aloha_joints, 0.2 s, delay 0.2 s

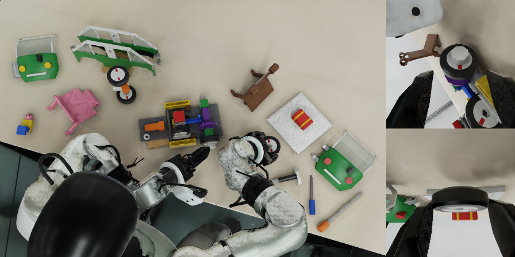R joints -79 -59 99 -10 -45 28 69, 342 -215 40, 51 -44 -74, 64 77 -1, 52. L joints -63 14 -108 -18 85 84 -66, 257 -64 55, 79 -38 -49, -27 50 -82, 52. Camera 55 -128 928, 28 11 -95, 36 -93 0
[-1.091, 0.245, -1.877, -0.316, 1.478, 1.465, -1.160, 0.64, -1.382, -1.027, 1.732, -0.174, -0.782, 0.491, 1.203, 0.63]

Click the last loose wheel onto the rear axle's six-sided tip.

[-1.081, 0.240, -1.856, -0.298, 1.429, 1.440, -1.108, 0.36, -1.382, -1.027, 1.732, -0.174, -0.782, 0.491, 1.203, 0.13]
